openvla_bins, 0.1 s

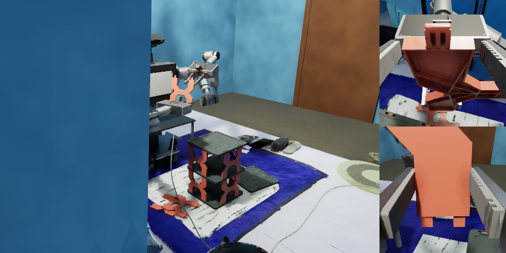R -6 -130 1512, 55 -27 79, 84 19 -51, 35. L 8 -233 1499, -50 62 -60, -84 -18 51, 56. Camera 938, 0 -94 -34

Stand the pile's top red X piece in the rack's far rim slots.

128 128 128 128 128 127 0 128 128 128 128 128 128 37
